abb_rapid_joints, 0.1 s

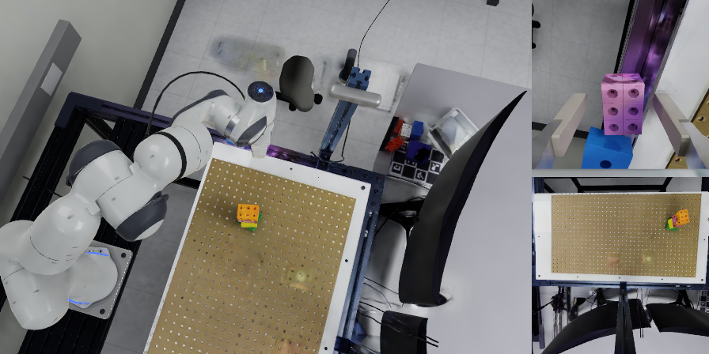R joints 43 48 16 -90 -16 135 97, 380 578 16, -2 -1 -100, 23 -97 1, 79. Camera 530 105 1236, -8 28 -96, 96 26 0
MoveAbsJ [43.4,47.9,15.6,-90.1,-15.7,134.6,97.3], vmax, fine, tool0;
g_MoveTo 79.3;

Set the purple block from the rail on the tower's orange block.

MoveAbsJ [43.4,47.1,15.4,-91.8,-16.1,136.1,97.7], vmax, fine, tool0;
g_MoveTo 79.4;
